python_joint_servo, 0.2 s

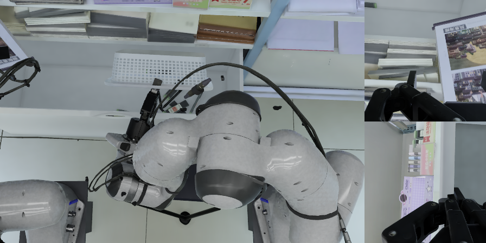R joints 61 41 22 -121 -92 53 73, 328 31 510, 86 -35 37, 37 -5 -93, 6. L joints 4 -63 8 -161 3 127 6, 348 422 675, 47 0 -88, -2 100 -1, 89. Camera -3 -8 1453, 23 -3 -97, -1 -100 3
right.servo_j([1.068, 0.721, 0.392, -2.119, -1.613, 0.920, 1.275])
right.gripper.move(0.006)
left.servo_j([0.066, -1.092, 0.141, -2.809, 0.056, 2.208, 0.102])
left.gripper.move(0.089)

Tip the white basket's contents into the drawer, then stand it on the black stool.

right.servo_j([1.094, 0.760, 0.387, -2.082, -1.609, 0.915, 1.309])
right.gripper.move(0.000)
